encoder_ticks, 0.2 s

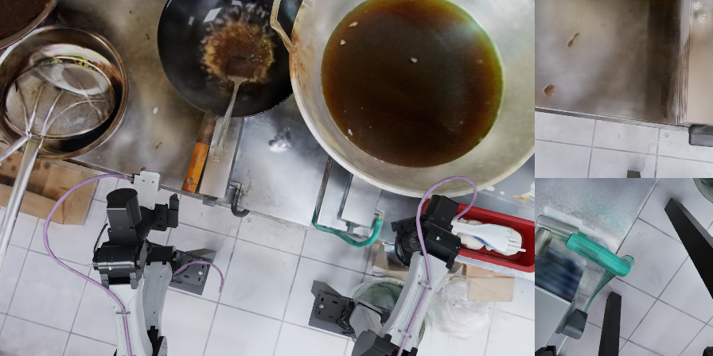R joints -11 80 74 -83 0 49, 222 -306 193, 1 0 -100, -87 -49 0, 52. L joints 18 44 68 -79 6 9, 165 295 282, 58 7 -81, 12 -99 0, 89. Camera 140 18 1384, 12 3 -99, 26 -96 0
1918,2957,2888,1101,2048,2606,52,2252,2549,2820,1150,2116,2149,89

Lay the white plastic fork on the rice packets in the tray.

1932,2934,2861,1096,2045,2603,52,2252,2549,2820,1150,2116,2149,89
